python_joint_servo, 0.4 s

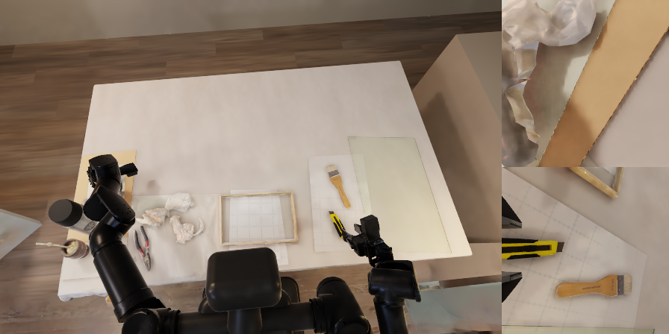R joints 51 -23 -49 -152 -26 66 34, 243 -402 94, 62 17 -76, 26 -97 0, 45. L joints 95 147 29 -35 46 27 -60, 482 579 11, -21 35 -91, -86 -52 0, 106. Camera 63 -27 1184, 40 -2 -92, -8 -100 -1
right.servo_j([0.890, -0.397, -0.849, -2.647, -0.446, 1.149, 0.599])
right.gripper.move(0.045)
left.servo_j([1.660, 2.570, 0.506, -0.610, 0.802, 0.469, -1.053])
left.gripper.move(0.106)

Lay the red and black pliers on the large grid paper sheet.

right.gripper.move(0.046)
left.servo_j([1.668, 2.573, 0.507, -0.592, 0.802, 0.462, -1.062])
